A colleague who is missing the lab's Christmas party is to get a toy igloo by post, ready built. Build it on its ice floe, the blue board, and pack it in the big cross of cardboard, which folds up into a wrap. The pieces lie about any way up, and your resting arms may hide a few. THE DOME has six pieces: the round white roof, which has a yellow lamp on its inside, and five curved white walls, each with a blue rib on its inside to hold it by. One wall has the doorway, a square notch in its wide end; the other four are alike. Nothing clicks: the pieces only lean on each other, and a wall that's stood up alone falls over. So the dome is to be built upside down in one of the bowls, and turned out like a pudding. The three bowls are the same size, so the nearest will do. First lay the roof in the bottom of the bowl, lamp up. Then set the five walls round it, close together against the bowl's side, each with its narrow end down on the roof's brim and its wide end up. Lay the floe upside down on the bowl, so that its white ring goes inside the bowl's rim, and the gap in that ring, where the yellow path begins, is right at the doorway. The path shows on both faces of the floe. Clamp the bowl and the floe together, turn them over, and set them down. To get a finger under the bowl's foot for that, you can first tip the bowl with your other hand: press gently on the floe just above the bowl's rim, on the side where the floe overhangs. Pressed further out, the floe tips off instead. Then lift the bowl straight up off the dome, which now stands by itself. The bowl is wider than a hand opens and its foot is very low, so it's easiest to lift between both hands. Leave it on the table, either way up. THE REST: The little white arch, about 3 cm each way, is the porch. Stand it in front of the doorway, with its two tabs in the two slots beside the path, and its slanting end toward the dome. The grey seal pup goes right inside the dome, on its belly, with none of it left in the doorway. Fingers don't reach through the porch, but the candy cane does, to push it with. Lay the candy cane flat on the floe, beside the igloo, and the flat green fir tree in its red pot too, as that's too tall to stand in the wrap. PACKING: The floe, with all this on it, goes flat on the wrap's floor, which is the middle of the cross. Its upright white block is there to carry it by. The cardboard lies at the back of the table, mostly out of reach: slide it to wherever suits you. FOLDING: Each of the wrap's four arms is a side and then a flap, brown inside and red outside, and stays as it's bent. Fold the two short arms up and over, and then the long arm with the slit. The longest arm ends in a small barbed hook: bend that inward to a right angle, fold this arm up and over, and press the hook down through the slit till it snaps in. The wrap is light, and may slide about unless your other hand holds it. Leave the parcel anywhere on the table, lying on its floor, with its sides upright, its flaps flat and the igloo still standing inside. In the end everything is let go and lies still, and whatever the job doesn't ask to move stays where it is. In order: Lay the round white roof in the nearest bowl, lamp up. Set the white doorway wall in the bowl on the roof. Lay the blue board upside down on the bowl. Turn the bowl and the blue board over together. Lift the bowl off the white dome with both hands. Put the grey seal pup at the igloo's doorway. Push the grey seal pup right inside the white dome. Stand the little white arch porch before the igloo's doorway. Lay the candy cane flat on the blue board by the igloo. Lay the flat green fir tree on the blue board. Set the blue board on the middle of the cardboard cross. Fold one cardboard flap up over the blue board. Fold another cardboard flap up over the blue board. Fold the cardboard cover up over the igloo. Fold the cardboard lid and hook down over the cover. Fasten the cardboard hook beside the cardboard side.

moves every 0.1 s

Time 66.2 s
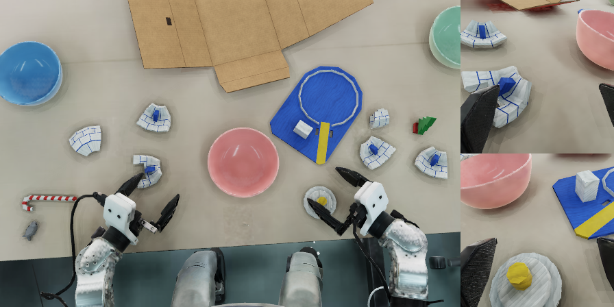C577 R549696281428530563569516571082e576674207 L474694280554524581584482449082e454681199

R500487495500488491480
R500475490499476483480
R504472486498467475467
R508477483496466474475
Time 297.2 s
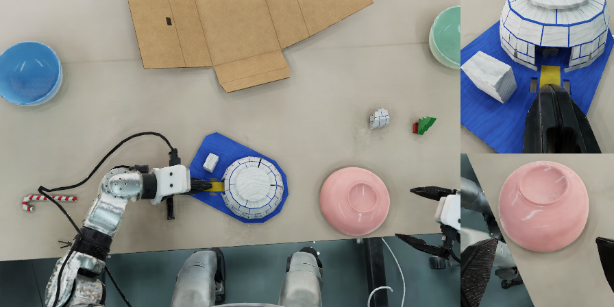C577 R582686266428563529540503591081e592640217 L496701279590543507507500400000e444672234

L483497502
L486498502
L487498502
L488498502
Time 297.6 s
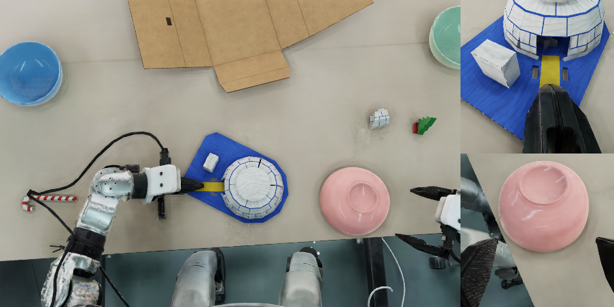C577 R582686266428563529540503591081e592640217 L492700279590542507507500400000e443671233

L488498502
L488498502
L490499502
L493499502
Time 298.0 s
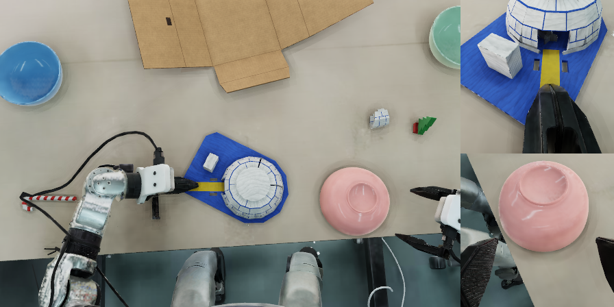C577 R582686266428563529540503591081e592640217 L490700279590542507507500400000e442670233

L495499502
L496499502
L495499502
L495499502
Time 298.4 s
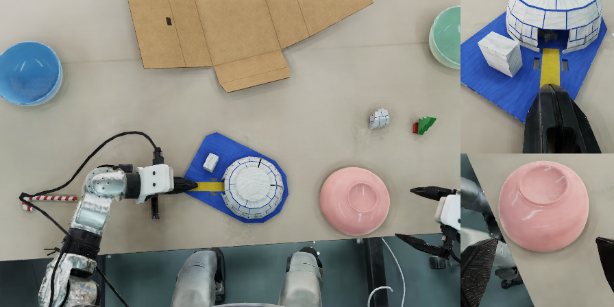C577 R582686266428563529540503591081e592640217 L490700279590542506507500400000e442670233

L496499502
L496499502
L496499502
L497499501
L496499501
L497499501
L498499501
L498499501
L498499501
L498499501
L498499501
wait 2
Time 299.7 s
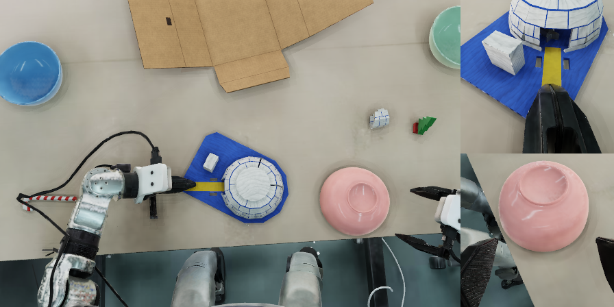C577 R582686266428563529540503591081e592640218 L489700280590542507508500400000e442670233

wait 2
R501498514501496490500 L493488502500499500500
R502496529503492480500 L486475503500498500500
R503498533503489475494 L474466513501489498500
R505503528502490476494 L466462523501481497500
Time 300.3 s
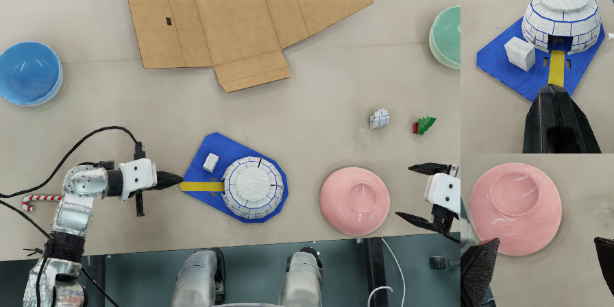C577 R582683277439574528530489595077e592639223 L482692282589543515516500401000e438665231

R507505525502490476493 L458461531502474495500
R506506525504488476500 L454459535503472495500
R506506527506486476495 L452460535504472493500
R507505529508484475500 L449460536504471493500
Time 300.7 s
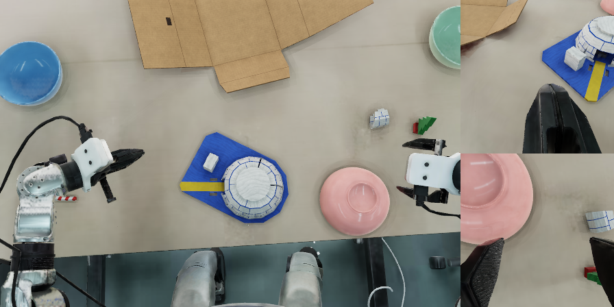C577 R582684288456586528510474596070e590641231 L466678293582537544547502412000e434659229

R507504529509482475494 L451463534504473492500
R507504528510480474500 L453464532504475493500
R505504527512478475495 L461470527504480494500
R504503527513476475500 L467476522503484495500
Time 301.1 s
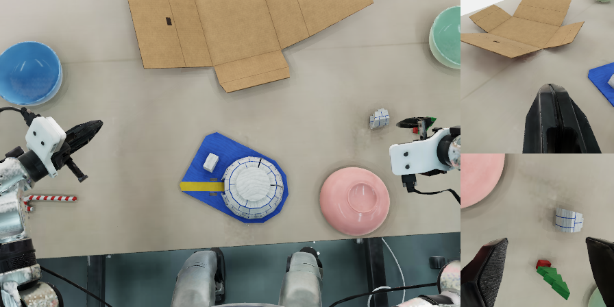C577 R583685299474591533477461589064e587643239 L451667303569528567569501428000e433656230

R502503524512475477495 L480486513502490497500
R501503520512475479500 L489494506501495498500
R500504515510476481495 L495498501
R498503513509477483500 L497498501
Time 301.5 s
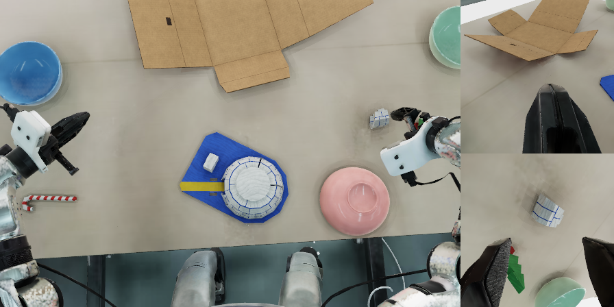C577 R584685306485589542445457571058e584643245 L447665305565526571573500432000e433655231

R496503512508477484500 L499498501
R497503509507478485500 L499498501
R496503507506478485495 L499498501
R496503506506478486495 L499498501
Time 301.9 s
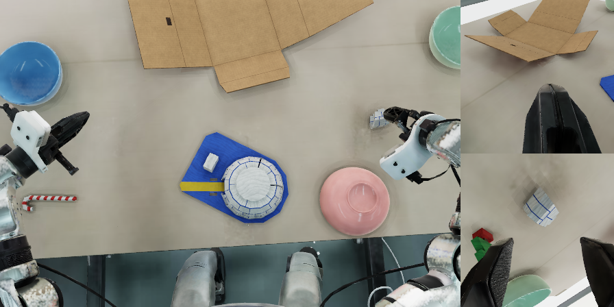C577 R583687309487587547422462550054e583641247 L447665305566526571573500432000e433655231

R495502505506476485500 L499498501
R496501504506476484500 L499498501
R498501502505476483500 L499498501
R497500502505476484500 L499498501
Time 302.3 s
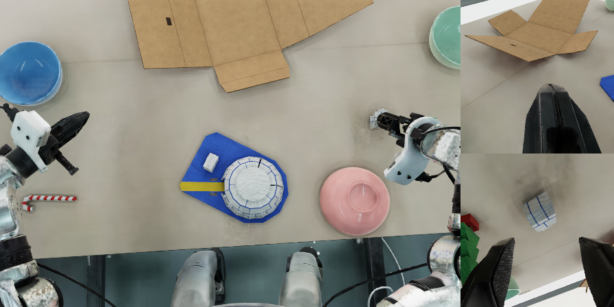C577 R582689309488586549407473524053e583640246 L447665305566526571573500432000e433655231

R499500502504477484500 L499498501
R499500501504478485500 L499498501
R500500500503481485500 L499498501
R500500500503482486500 L499498501
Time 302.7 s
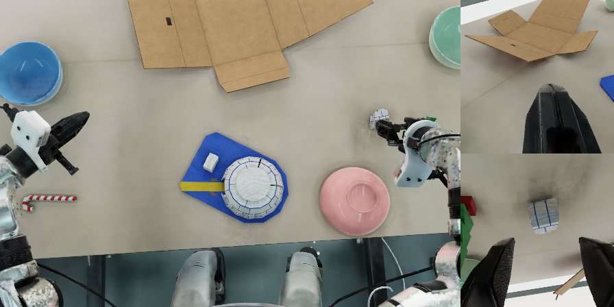C577 R583689308490586549401488499053e584639245 L447665305566526571573500432000e433655231

R500502499501484487500 L499498501
R501502499501485487500 L499498501
R501501500501490491500 L499498501
R500498503502494495500 L499498501
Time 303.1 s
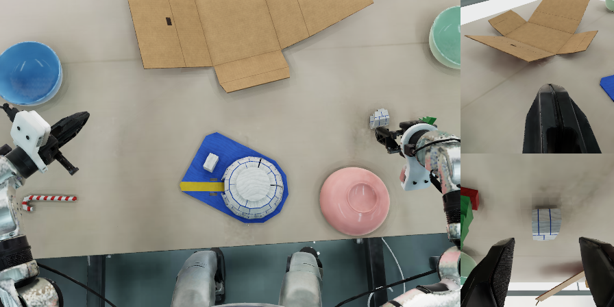C577 R583691307492587548401499485053e585638244 L447665306566526571573500432000e433655231

R500498503501498498500e499494501
R500497503e499494501
R498497503
R497498503
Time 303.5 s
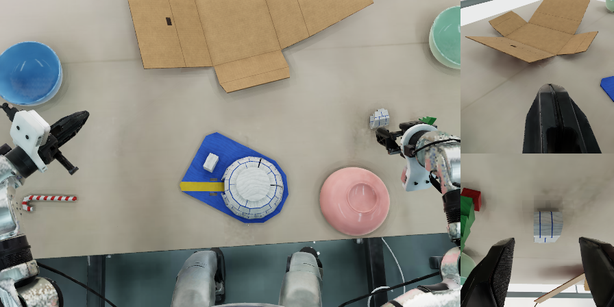C577 R583691307493588547401501484053e585637244 L447664306565525571574500432000e433655231

R498496504
R498495504
R498495504
R498495504
R498496504
R498495504
R498495504
R498496504
R498496504
R497496504
R497496504
R497496504
R497496504
R498496504
R498496504
R497496504
R498496504
R497496504
R497496504
R497496504
R497496504
R497496504
R498496504
R498497503
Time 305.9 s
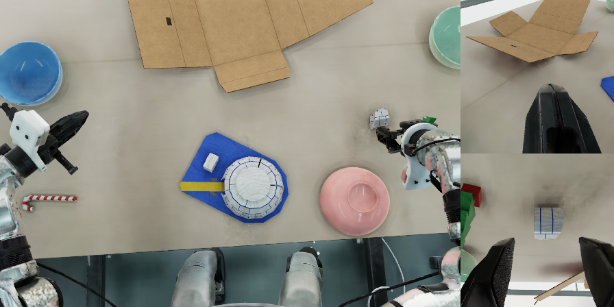C577 R583690307493587548401501484053e585637244 L447664306565525571574501432000e433655231

R499499501
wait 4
R498509505
R498518509
R500516508
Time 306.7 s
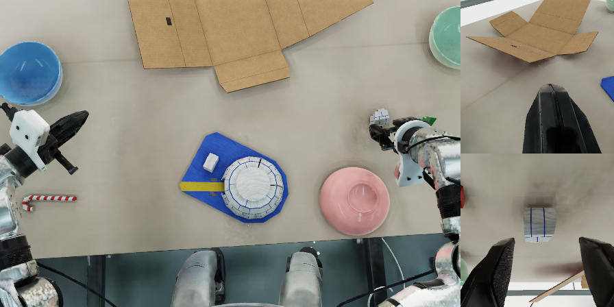C577 R581694310491587549401499483053e583639246 L447664306565525571574501432000e433655231

R505515506501501498500
R504514506
R503515506
R504510504e495499507
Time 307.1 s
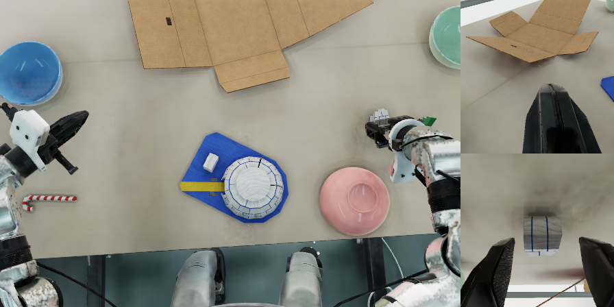C577 R581698312492586550401500483053e582641248 L447664306565525571574501432000e433655231

R504508503e496497506
R502508502
R502510502
R499507503
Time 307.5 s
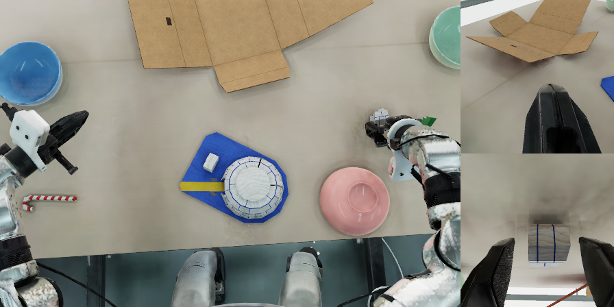C577 R582701313492586550401501484053e581641250 L447664306565525571574501432000e433655231

R500506504
R502507504
R502505502
R504502501
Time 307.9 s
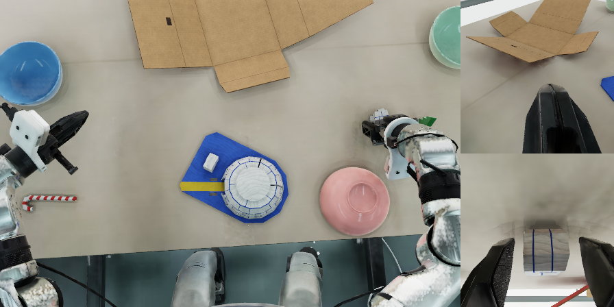C577 R581703314491586550401499484053e579643251 L447664306565525571574501432000e433655231

R503501500
R503501500499499498460
R503501499499499498460
R503500500499499498463
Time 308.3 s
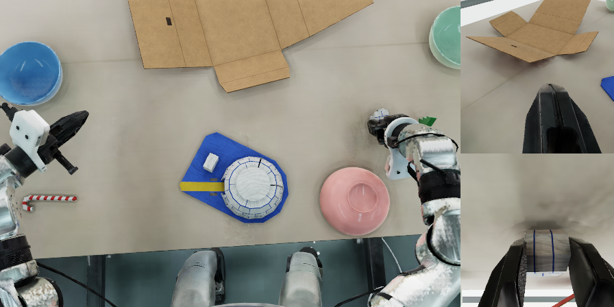C577 R581703314491586550401499484031e579643251 L447664306565525571574501432000e433655231

R502500500500500499470
R503500500500500498470
R502500500500500499470
R502500500
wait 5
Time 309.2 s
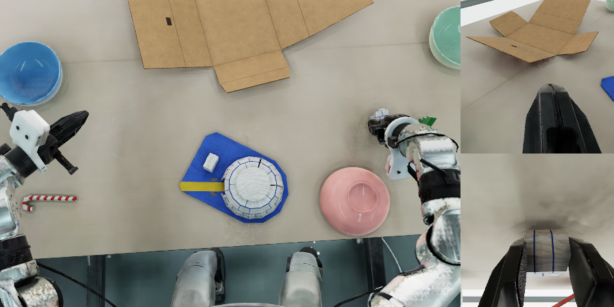C577 R581703314492586550401500484031e579642251 L447664306565525571574501432000e433655231

R501493500
R500486500
R499475499
R498468500
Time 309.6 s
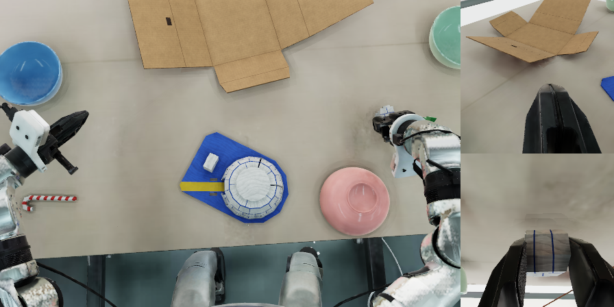C577 R582697314493586550401501484031e580640251 L447664306565525571574501432000e433655231

R498478499
R497492498
R497499499
R497499500
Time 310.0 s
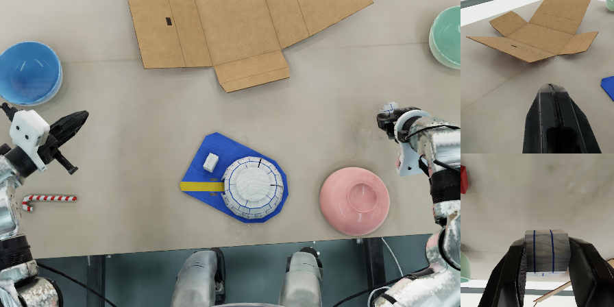C577 R582693314493587550401502484031e580637251 L447664306565525571574501432000e433655231

R497499500
R497498500
R497498500
R497498500
R497498501
R498499501
R498499501
R497499501
R497498501
R497499501
R497499501
R497499501
R497499501
R497499501
R497499501
R497499501
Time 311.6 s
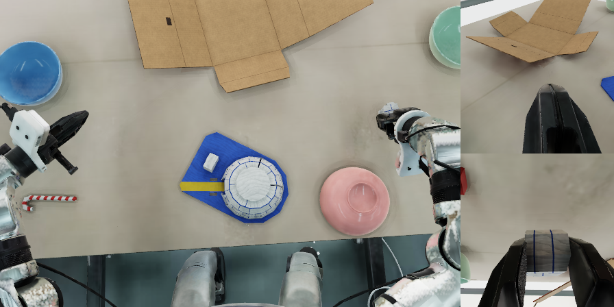C577 R582693314493587549401501484031e580637250 L447664306565525571574501432000e433655231

R498499500
hold
hold
R498499501e500500501
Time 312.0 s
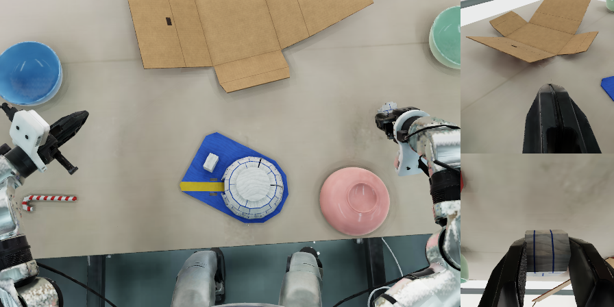C577 R582693314492586550401500484031e580637251 L447664306565525571574501432000e433655231

R491500503501499503490e499501501
R481500507503497506490e498502503
R468499512505495511490e497504504
R457498514506494515490e495506506
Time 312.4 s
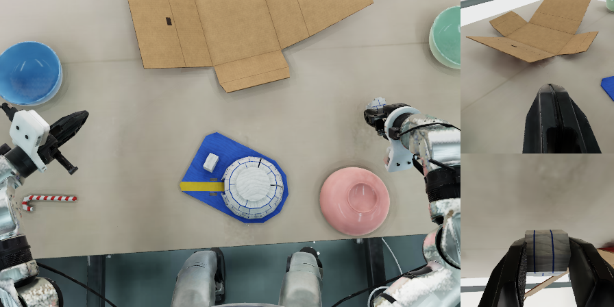C577 R574692317483583552402493480031e579638252 L447664306565525571574501432000e433655231

R448496515507494519490e494507506
R440492516508494522490e494509507
R433487516508494526490e492510508
R429481516509495529490e491511508
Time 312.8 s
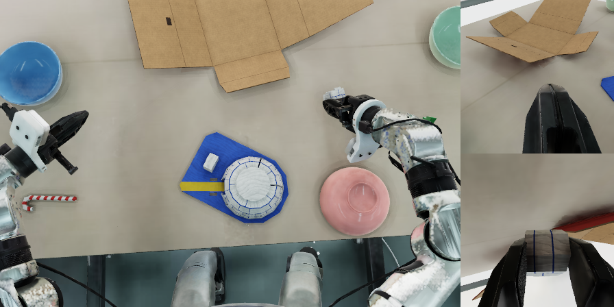C577 R552690322457571556410469471031e577641254 L447664306565525571574501432000e433655231

R428474515509496533490e490512508
R428468513508498536490e490513508
R431462511507500538490e488513508
R436457510505502541490e488514507
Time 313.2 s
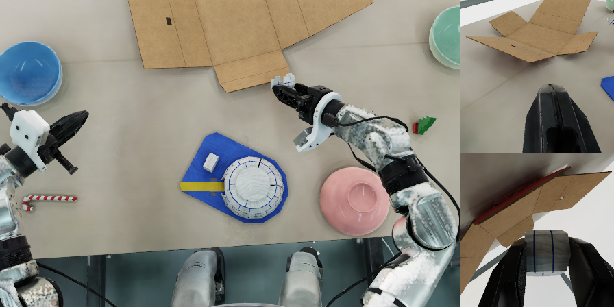C577 R526680325431542559431436465031e572646257 L447664306565525571574501432000e433655231

R444454510502505542490e486515507
R453454510499507543490e485515506
R462455510496509544490e485515506
R471461510492510544490e484516505
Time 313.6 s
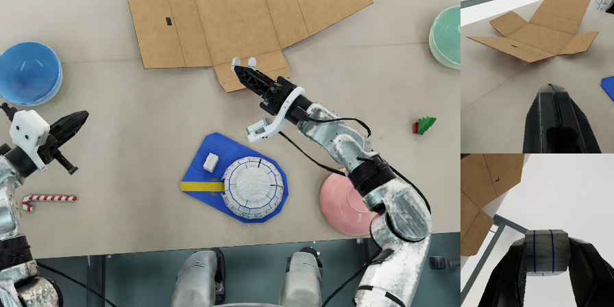C577 R508665328424507565469409473031e567652259 L447664306565525571574501432000e433655231

R479468511487512543490e483516504
R485477512483513542490e482515503
R489487511479513540490e481515502
R491500510475512538490e481515501
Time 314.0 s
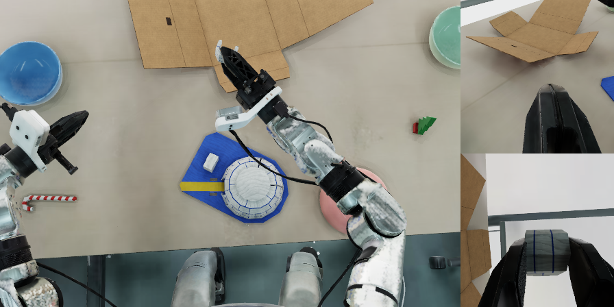C577 R501659332437489577514401497031e560657260 L447664306565525571574501432000e433655231

R491511507472511535490e481514500
R488521503469510532490e481513499
R484530497467508529490e481513498
R479536490466505526490e481513497
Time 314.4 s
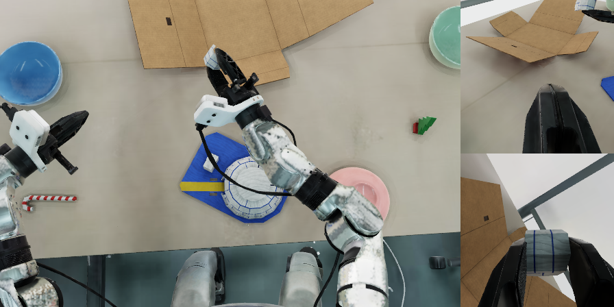C577 R497667332450500587549418529031e553662259 L447664306565525571574501432000e433655231

R474539484465503523490e482511496
R469538477465500520490e482510496
R465537471466498518490e483509496
R463535465467496516490e484509495
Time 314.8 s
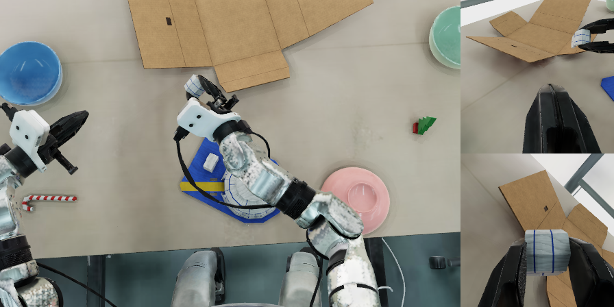C577 R487681324449526582565450557031e547665258 L447664306565525571574501432000e433655231

R462530461469494514490e485508495
R463525459472493512490e487507495
R465519459475492510490e488506495
R468515460478491509490e489505495
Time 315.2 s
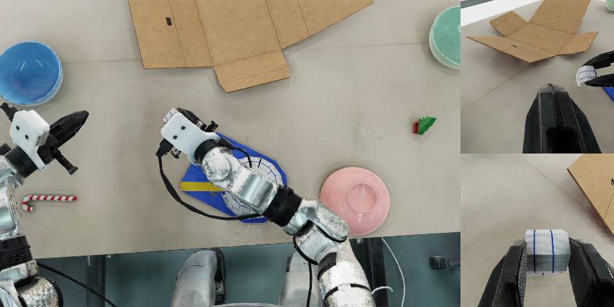C577 R477689313441544568566478571031e542667256 L447664306565525571574501432000e433655231

R472510463482492508490e491505496
R476506468485493507490e493504496
R480503474489494505490e493503497
R486500482493495503490e495502498
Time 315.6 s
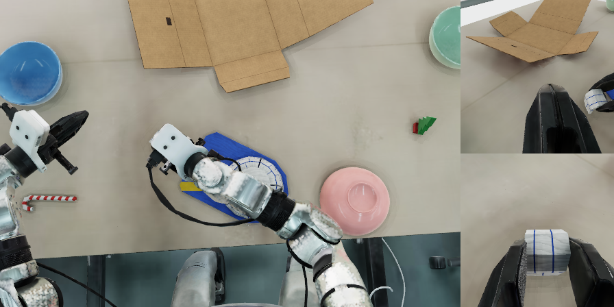C577 R470693302434552554562497578031e540668255 L447664306565525571574501432000e433655231

R491499488497497502490e498502498
R493498492499498502490
R493497493500498502490
R494497494
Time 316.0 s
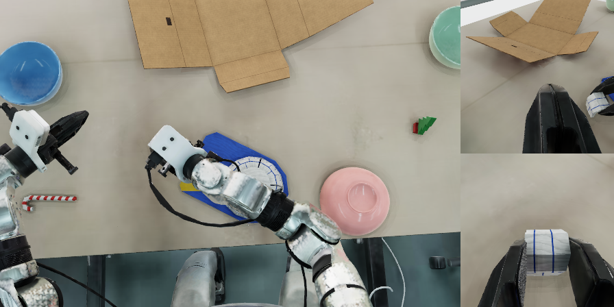C577 R470693301433553552562499579031e539669255 L447664306565525571574501432000e433655231

R494498494
R494497494
R494497494
R494498494
R494498494
R494498494
R494497494
R494497494
R494497494
R494498495
R494498495
R496499495
R496499496
R496498496
R496498496
R496498496
R496498496
R496499497
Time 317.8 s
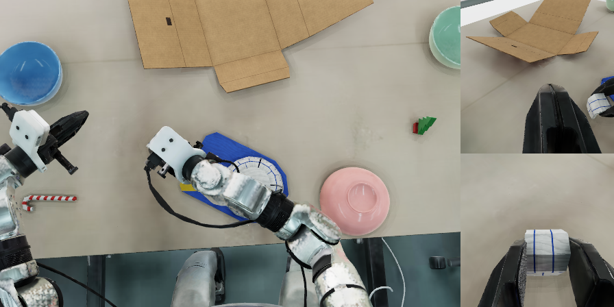C577 R469693301433552552561500579031e539669255 L447664306565525571574501432000e433655231

R496499497
R497499497
R497499497
R497499497
R497505498
R497510498
R498512499499500501490
R499511499
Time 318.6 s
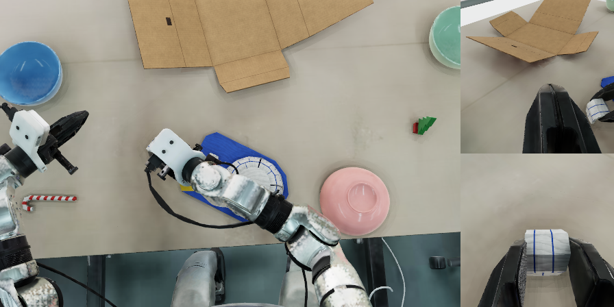C577 R469696300432553551561502579031e539670254 L447664306565525571574501432000e433655231

R499509500
R498508500
R498506500
R498506499
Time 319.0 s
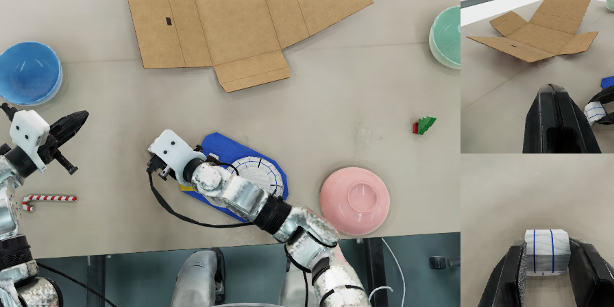C577 R469698300432553551561503579031e539670254 L447664306565525571574501432000e433655231

R498507499
R498505499
R498502499
R498501499501499499514
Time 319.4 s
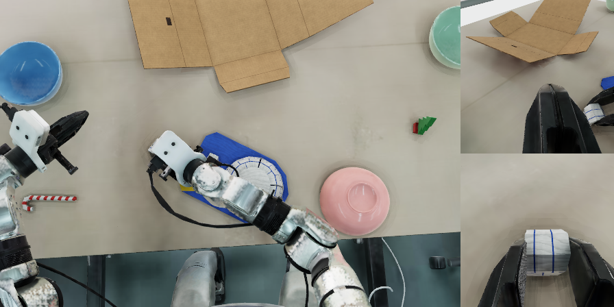C577 R469700300432552551561503579032e539671253 L447664306565525571574501432000e433655231

R499501499501499499514
R499500499501499499511
R498499499
hold
R498499499
R498499499
hold
